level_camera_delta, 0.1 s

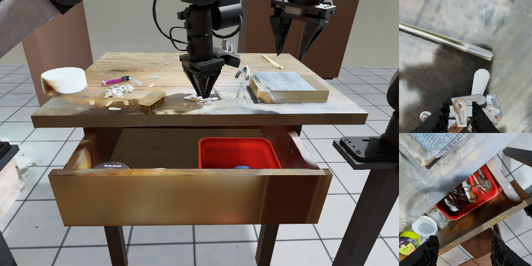R 184 133 564, -6 100 5, 79 8 -61, 45. L 15 260 656, 9 99 6, 53 0 -85, 21. Camera 279, 1 50 87, 100 -2 0

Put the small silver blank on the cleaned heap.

R500500500500500500501 L499482500501500498499
